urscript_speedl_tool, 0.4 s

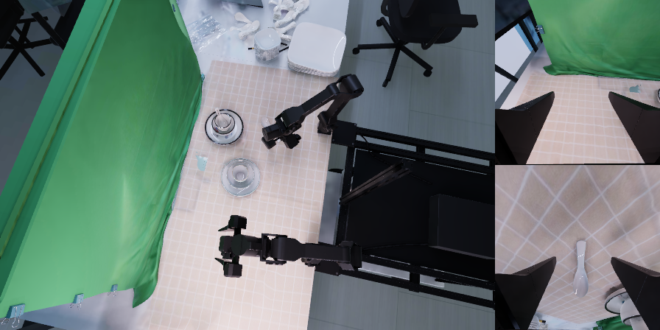R 143 1275 534, -12 98 17, -81 0 -59, 85. L -91 1012 35, -77 63 7, 10 1 100, 85. Camera 1322, 0 96 29, 100 0 0

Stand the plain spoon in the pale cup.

speedl(in_tool([-0.004, -0.002, 0.012, 0.00, -0.01, 0.00]), a=5) # right
rq_move(135) # right
speedl(in_tool([0.000, 0.000, 0.000, 0.00, 0.00, 0.00]), a=5) # left
rq_move(0) # left
